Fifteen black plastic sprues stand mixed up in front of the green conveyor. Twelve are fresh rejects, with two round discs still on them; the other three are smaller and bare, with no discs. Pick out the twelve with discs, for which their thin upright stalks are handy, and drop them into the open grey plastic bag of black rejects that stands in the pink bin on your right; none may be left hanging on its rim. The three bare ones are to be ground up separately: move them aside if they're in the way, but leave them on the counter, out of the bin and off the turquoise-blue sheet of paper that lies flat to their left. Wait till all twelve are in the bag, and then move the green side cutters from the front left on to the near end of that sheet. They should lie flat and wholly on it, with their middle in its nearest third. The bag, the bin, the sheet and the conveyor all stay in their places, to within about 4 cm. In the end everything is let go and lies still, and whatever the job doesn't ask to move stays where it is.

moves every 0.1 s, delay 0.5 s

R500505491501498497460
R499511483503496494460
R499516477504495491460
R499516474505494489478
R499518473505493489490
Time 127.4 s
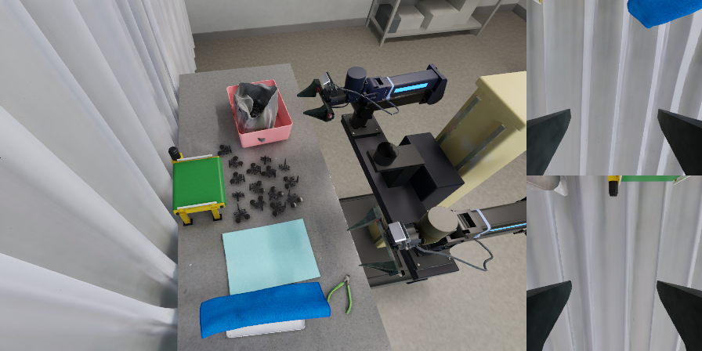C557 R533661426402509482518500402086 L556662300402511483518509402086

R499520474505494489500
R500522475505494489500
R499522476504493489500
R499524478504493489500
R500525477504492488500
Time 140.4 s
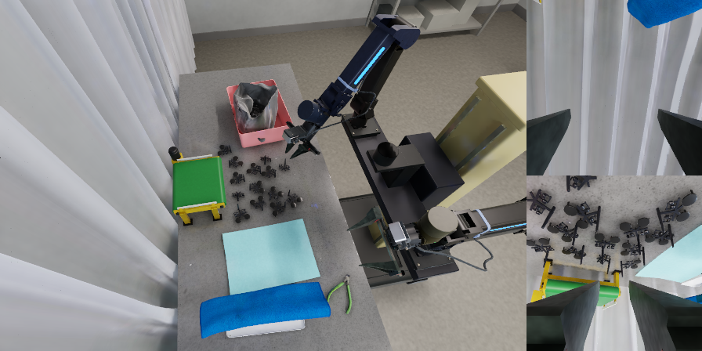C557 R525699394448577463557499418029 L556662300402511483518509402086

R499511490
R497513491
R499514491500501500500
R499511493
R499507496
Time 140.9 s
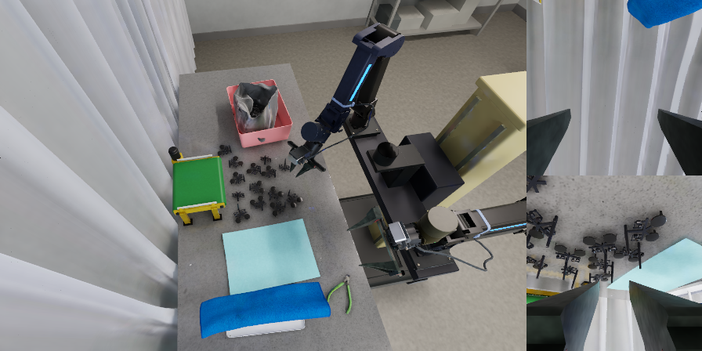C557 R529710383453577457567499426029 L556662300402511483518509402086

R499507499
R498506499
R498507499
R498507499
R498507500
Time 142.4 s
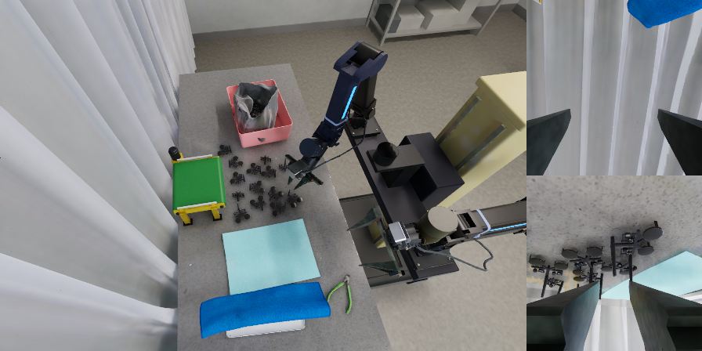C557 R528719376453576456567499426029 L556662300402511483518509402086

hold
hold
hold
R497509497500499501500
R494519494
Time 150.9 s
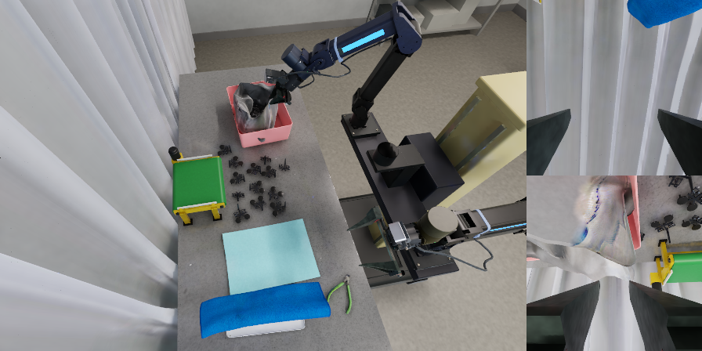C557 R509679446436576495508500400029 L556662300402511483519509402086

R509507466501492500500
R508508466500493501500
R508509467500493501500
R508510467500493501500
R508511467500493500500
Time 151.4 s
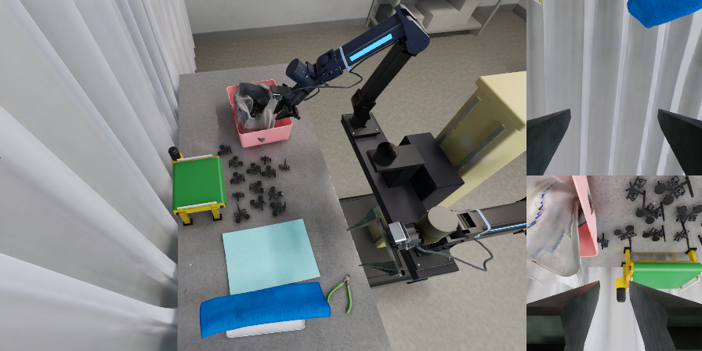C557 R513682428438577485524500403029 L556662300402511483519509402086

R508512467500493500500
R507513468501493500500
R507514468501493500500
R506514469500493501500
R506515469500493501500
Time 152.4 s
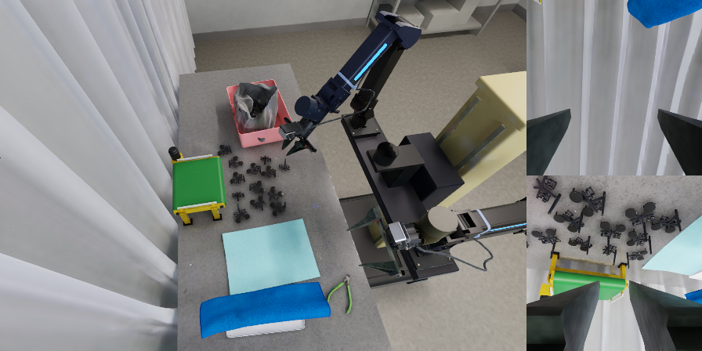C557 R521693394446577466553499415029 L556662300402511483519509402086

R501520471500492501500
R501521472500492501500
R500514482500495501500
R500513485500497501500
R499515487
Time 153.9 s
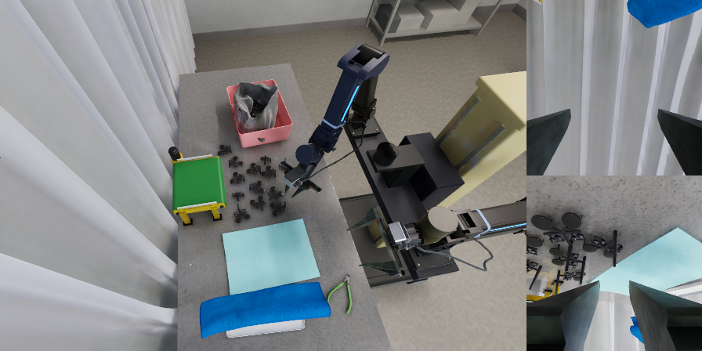C557 R524716365456577453572499431029 L556662300402511483519509402086

R499503501
R500502502
R500502502
R500502502
R500503503
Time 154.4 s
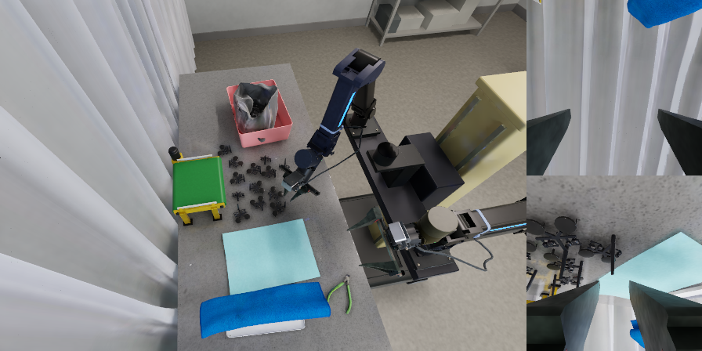C557 R523719364456576453572499431029 L556662300402511483519509402086

R501502502
R501501501
hold
hold
hold
R497510497
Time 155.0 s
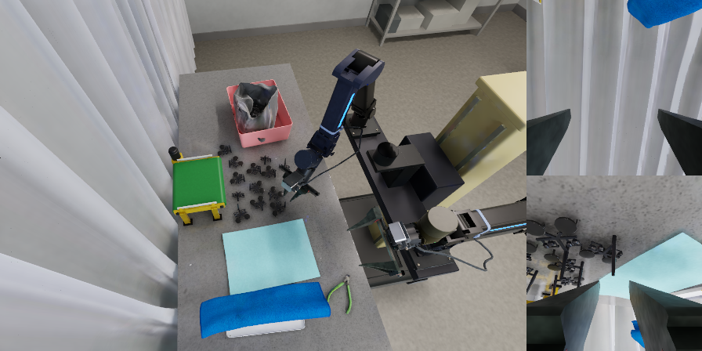C557 R523719364455576454571500430029 L556662300402511483519509402086

R493520494
R492523492
R491519492
R493510494499500501470
R496503497499500501470
R498499498499500501484
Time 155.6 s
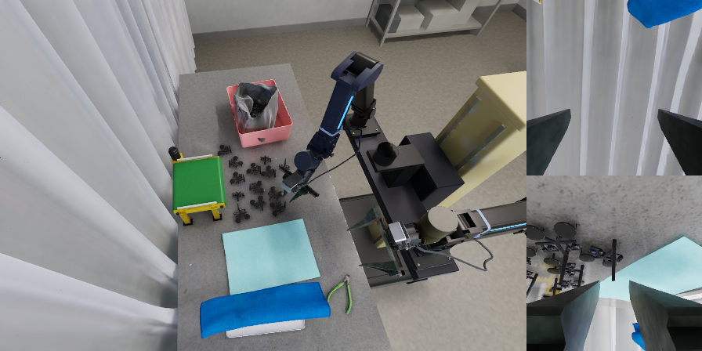C557 R523723363455577455571500430029 L556662300402511483519509402086

R498499499
hold
hold
R499488501
R499476503
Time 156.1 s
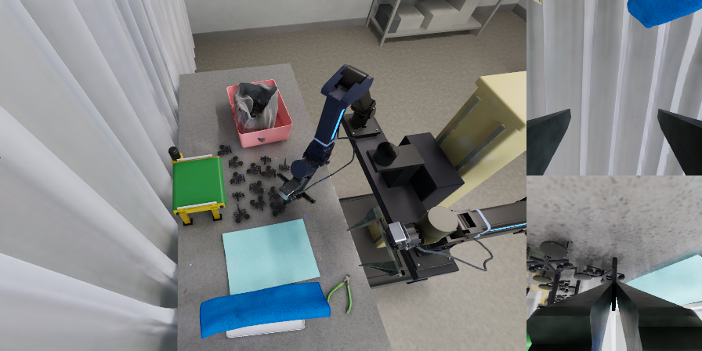C557 R521728361455577454571500430004 L556662300402511483519509402086

R498459509500501500496
R497451516501502499496
R496449526501503499496
R496451534501504498496
R495456542502506498496
R493459545501508498496
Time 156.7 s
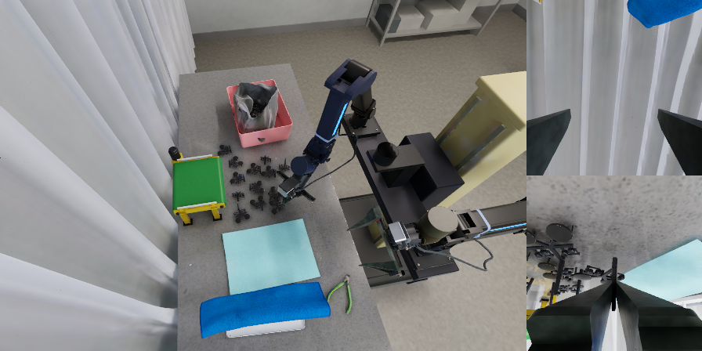C557 R519720362453576454570500429004 L556662300402511483519509402086

R494468545501509498496
R494474542501509498496
R495480537501508498496
R495481534500508499496
R493482531500509500496
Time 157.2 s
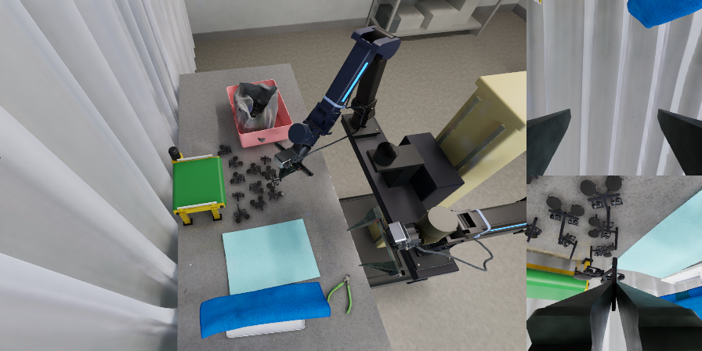C557 R514695379448575460561500421004 L556662300402511483519509402086

R492482531500509500496
R491484533500509500496
R492484534500509500496
R492486534500509500496
R492487534499509501496
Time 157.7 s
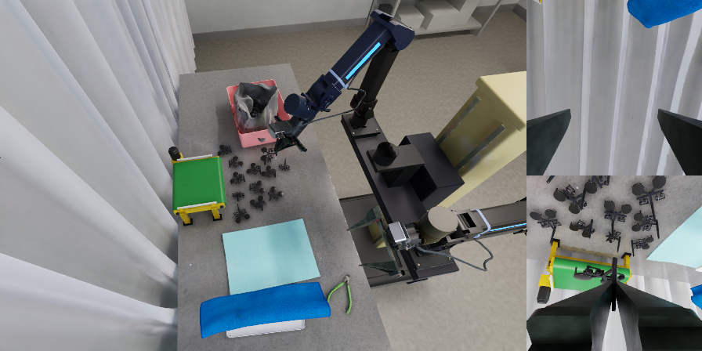C557 R511686397443577470547500412004 L556662300402511483519509402086

R491488534499509501496
R491488533499509501496
R490489533500509501496
R491490534500509500496
R490492534500509500496
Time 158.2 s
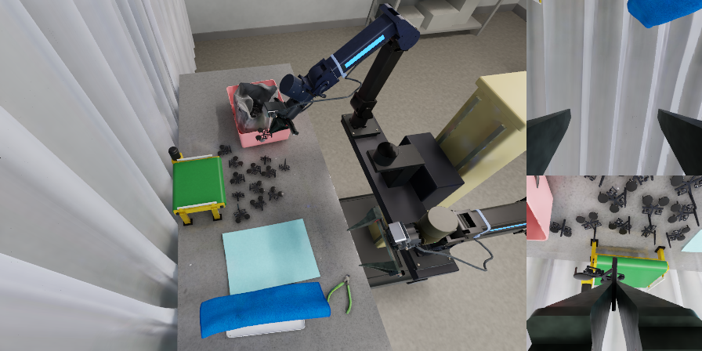C557 R506680414439577481530500405004 L556662300402511483519509402086

R491494534499508500496
R491496534499508500496
R490495534500508501496
R490497534500509501496
R490497535500509501496
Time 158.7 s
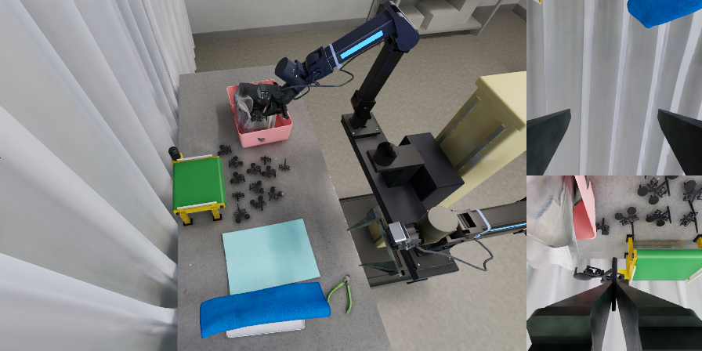C557 R501677432436577492513501401004 L556662300402511483519509402086

R489497535500509501496
R488497535500509501496
R488498535500509501496
R489499536500510501496
R489500536500510501496
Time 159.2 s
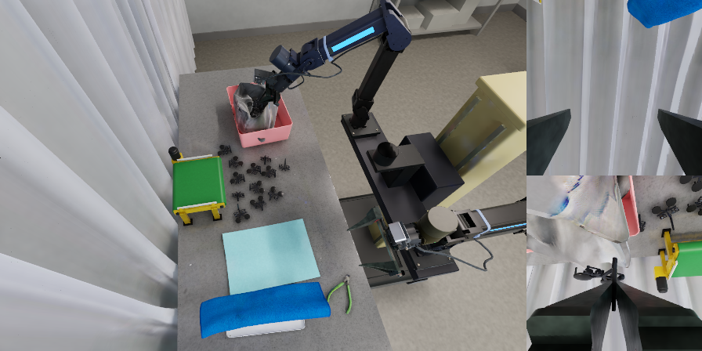C557 R497677449437577503496500400004 L556662300402511483519509402086

R489501533500509501496
R492500523500506502496
R494499518500503502496
R493499517500502501496
R493499516
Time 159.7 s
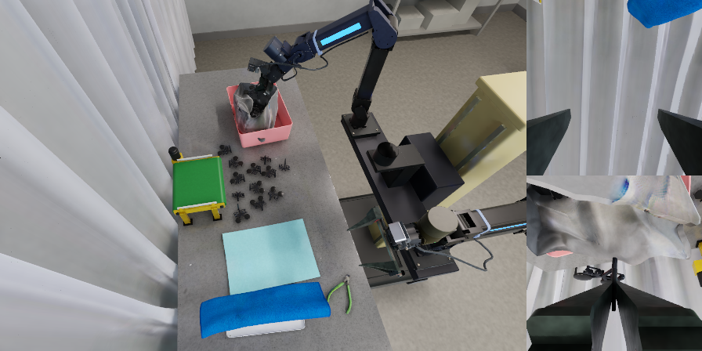C557 R493678466438577512481500402004 L556662300402511483519509402086

R494499511
R495499509
R497498505
R497498504
R496498504
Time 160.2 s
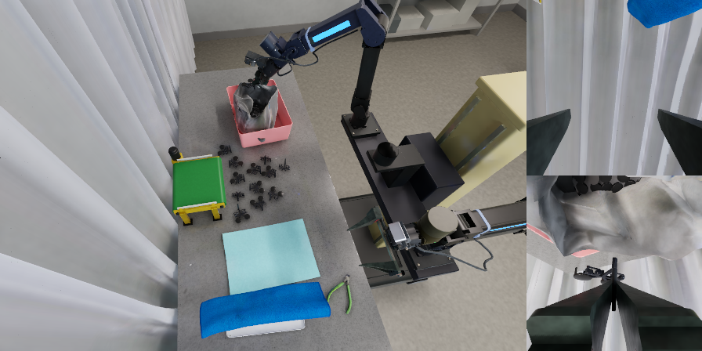C557 R490680477439577518472500404004 L556662300402511483519509402086

R496499506
R496499506
R496498504
R497498502
R498498500
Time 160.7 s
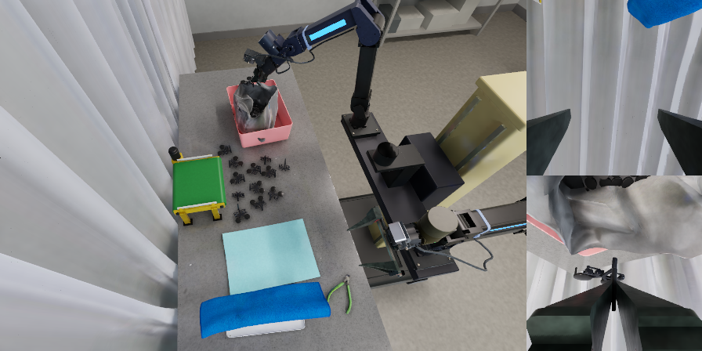C557 R489680480439577518472500404004 L556662300402511483519509402086

R498497499
R498497498
R498497498
R498497498
R498497499
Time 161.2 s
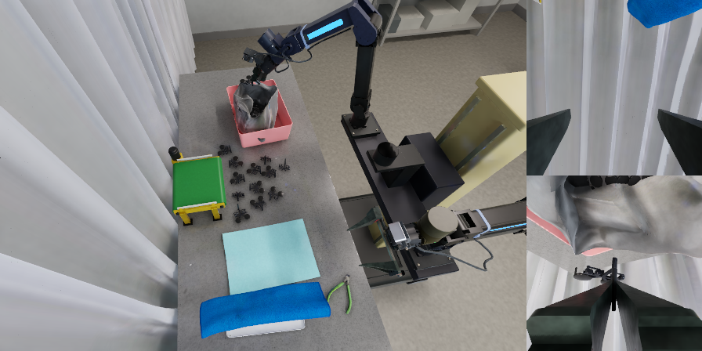C557 R489681483439577518472500404004 L556662300402511483519509402086

R499498499
hold
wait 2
R500498500500501500527
R500497500500501500527
R503496491501500500520
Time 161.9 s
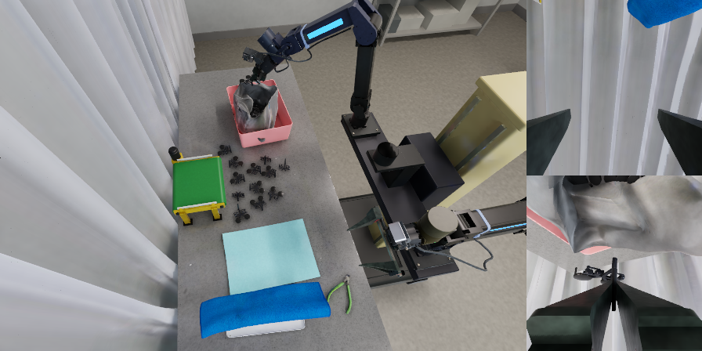C557 R488680482438577517473500404004 L556662300402511483519509402086

R507495482501499500500
R511497472500495500500
R514499469500493500500
R515499466500492500500
R514499464500491500500
R514500464500490500500
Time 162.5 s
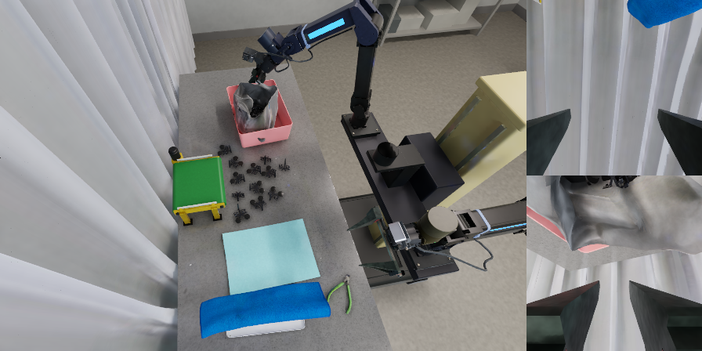C557 R489679479438576516475500403030 L556662300402511483519509402086

R515502465500490500500
R516503465500490500500
R516503466500491500500
R515504466500491500500
R515505466500491500500
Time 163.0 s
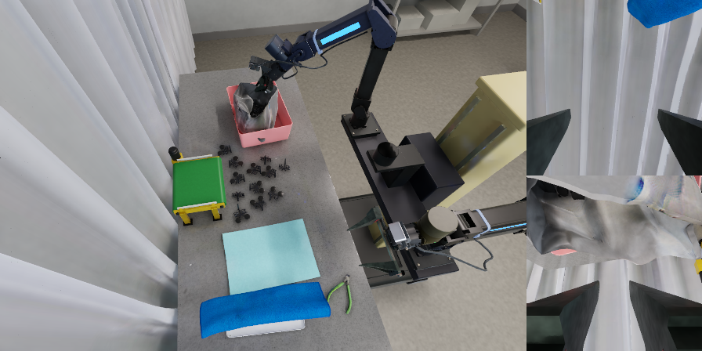C557 R495678462436576508489500401030 L556662300402511483519509402086

R516507467500491500500
R516508467500491500500
R515510468500491500500
R515511468500491500500
R515513469500491501500
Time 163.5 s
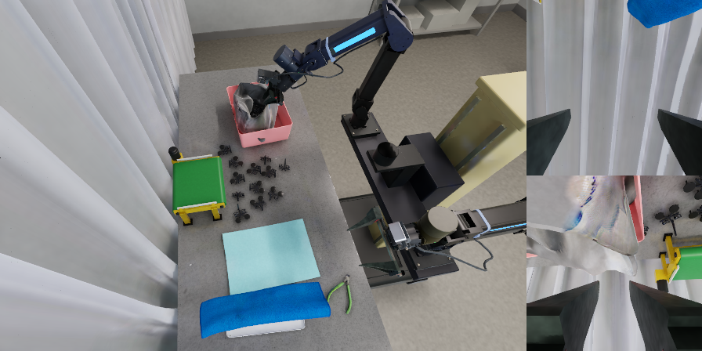C557 R503679445436577497505500400030 L556662300402511483519509402086

R514514470500492501500
R512515471500492501500
R511516472500492501500
R510519473500492501500
R510522474501493500500
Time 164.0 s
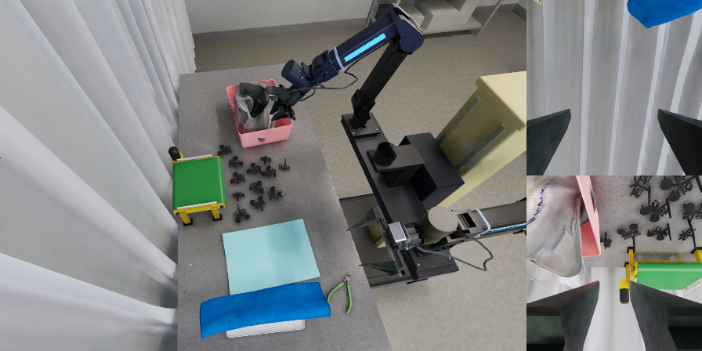C557 R510685429438577485523500403030 L556662300402511483519509402086

R507525475501493500500
R505526476500493501500
R502528478500492501500
R500529479500492501500
R497527483500494502500
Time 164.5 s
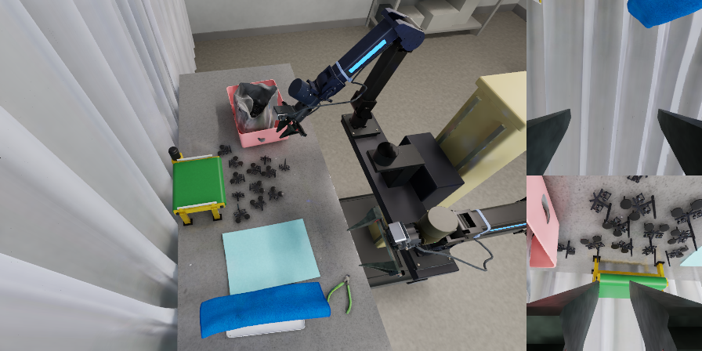C557 R516693414441577475538500408030 L556662300402511483519509402086

R497524486499496502500
R496519490499498501500
R498511495
R497509496
R496510496
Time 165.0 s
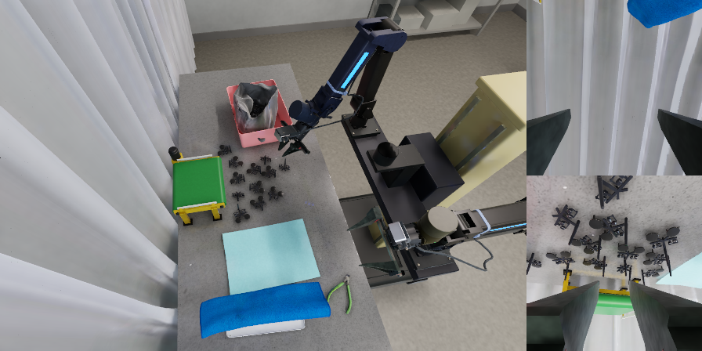C557 R518707404445577468550500413030 L556662300402511483519509402086

R497511497
R497509498
R497508499
R498508499
R498508500
